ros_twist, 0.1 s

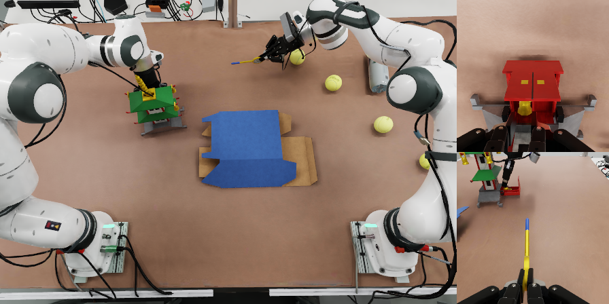R 687 -111 112, -13 82 -56, 99 15 -1, 7. L 500 332 58, -40 -8 -92, 18 -98 1, 23. Camera -81 21 1039, 35 1 -94, 0 -100 -1

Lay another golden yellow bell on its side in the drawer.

right_twist: {linear: {x: 0.000, y: 0.000, z: 0.000}, angular: {x: 0.00, y: 0.00, z: 0.00}}
right_gripper: {position: 0.000}
left_twist: {linear: {x: 0.071, y: 0.020, z: 0.193}, angular: {x: -0.10, y: 0.04, z: -0.09}}
left_gripper: {position: 0.023}
